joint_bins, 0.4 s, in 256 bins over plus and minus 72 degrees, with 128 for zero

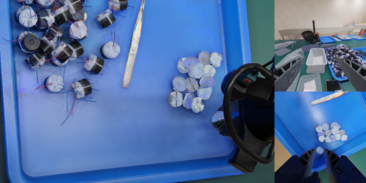R joints 4 -17 -57 -129 66 48 -11, 187 -242 33, 1 2 -100, 86 -51 -1, 19. L joints 137 -66 -92 -135 -19 11 9, 360 208 197, 96 -10 -26, -11 -99 -2, 83. Camera 157 207 726, 8 -43 -90, -3 -90 43

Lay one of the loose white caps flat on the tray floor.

124 124 128 132 128 123 128 20 128 128 128 128 128 128 128 255
